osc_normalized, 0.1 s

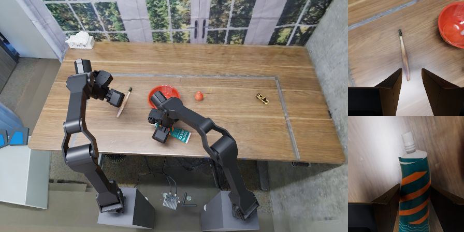R 345 71 26, 10 19 -98, 93 -36 2, 36. L 433 307 167, 45 -21 -87, -42 -91 0, 28. Camera -96 2 934, 49 3 -87, 3 -100 -1

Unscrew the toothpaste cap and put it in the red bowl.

[-0.001, -0.003, 0.004, 0.000, 0.000, 0.000, -0.35, 0.000, -0.003, -0.006, 0.000, 0.000, 0.000, 0.33]
